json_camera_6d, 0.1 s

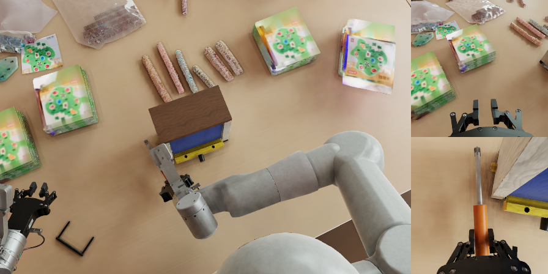R -89 122 1087, -29 -17 94, 83 -53 16, 20. L -386 120 936, 6 -64 77, 100 7 -2, 19. Camera 1126, 0 -28 -96
{"right": {"position": [-0.089, 0.122, 1.087], "rotation": [-0.469, -0.832, -0.297, 0.835, -0.527, 0.159], "gripper": 0.020}, "left": {"position": [-0.386, 0.120, 0.936], "rotation": [0.042, -0.769, -0.638, 0.997, 0.071, -0.019], "gripper": 0.019}}

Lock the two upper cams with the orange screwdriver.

{"right": {"position": [-0.090, 0.126, 1.092], "rotation": [-0.473, -0.836, -0.278, 0.840, -0.523, 0.146], "gripper": 0.000}, "left": {"position": [-0.386, 0.121, 0.936], "rotation": [0.041, -0.769, -0.638, 0.997, 0.070, -0.020], "gripper": 0.018}}
